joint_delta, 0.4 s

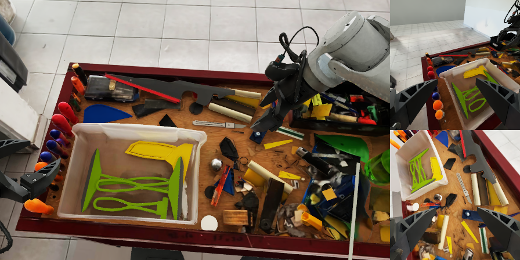R joints 7 -48 -18 -88 70 49 47, 425 -58 134, -11 49 -86, 90 -32 -30, 89. L joints 131 -62 -166 -129 -16 50 -83, 257 399 222, 72 -35 -60, -41 -91 3, 90. Camera 87 79 745, 42 4 -90, 8 -100 0

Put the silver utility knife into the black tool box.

R544281394606486486514499
